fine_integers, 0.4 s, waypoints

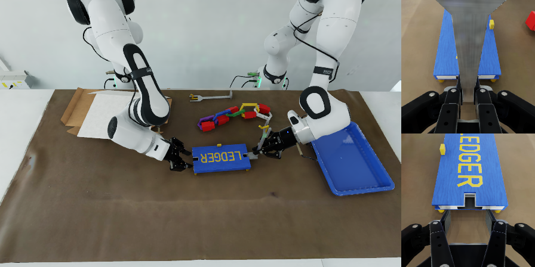R 572 -64 28, -5 70 -71, 100 8 1, 56. L 553 206 65, 5 -79 -61, -100 -7 0, 15. Camera 1041 -46 876, -58 3 -82, 2 100 2
57189,-6353,2790,-16803,-18269,-7038,5631,55303,20577,6527,17384,-16313,8571,1471

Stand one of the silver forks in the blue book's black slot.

57336,-6364,2868,-16823,-18282,-7076,5592,55524,19428,6423,17576,-16218,8505,10
